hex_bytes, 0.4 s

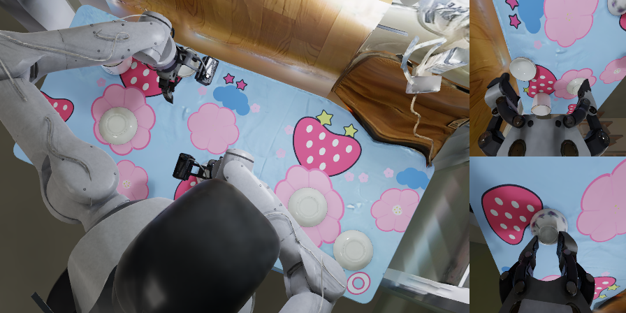R -60 1426 168, -25 96 8, 30 0 95, 37. L -149 1316 414, 18 98 -8, -34 -2 -94, 120. Camera 1470, 0 99 15, 100 0 0

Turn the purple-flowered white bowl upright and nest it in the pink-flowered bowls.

8628016C97CB8C8810FFF9CD96C7C677AB19885000
